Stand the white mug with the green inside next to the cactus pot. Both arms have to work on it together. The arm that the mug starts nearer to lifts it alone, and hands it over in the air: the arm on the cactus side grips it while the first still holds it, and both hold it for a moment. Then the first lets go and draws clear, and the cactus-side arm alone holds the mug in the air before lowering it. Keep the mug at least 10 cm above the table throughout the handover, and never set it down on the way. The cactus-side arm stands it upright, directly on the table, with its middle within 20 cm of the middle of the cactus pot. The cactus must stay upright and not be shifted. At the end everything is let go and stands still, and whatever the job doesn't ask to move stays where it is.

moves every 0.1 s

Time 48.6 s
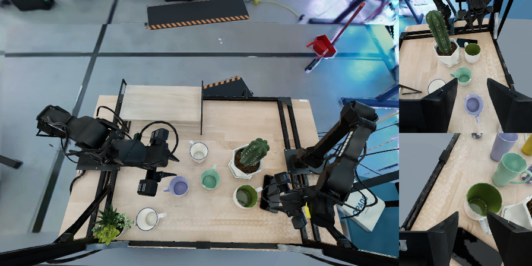C566 R567691265435576490474490596039 L483641286574567493488502401039

hold
hold
hold
hold
hold
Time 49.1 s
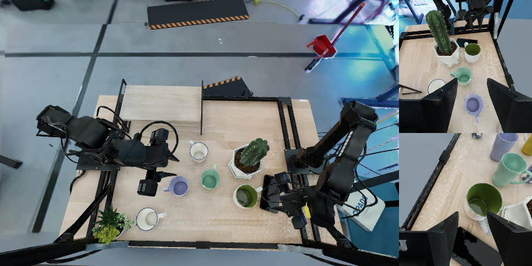C566 R567691265435576490474490596039 L483641286574567493488502401039

hold
hold
hold
hold
hold
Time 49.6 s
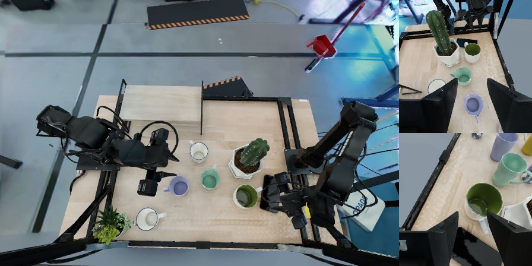C566 R567691264435576490474490596039 L483641286574567493488502401039

done
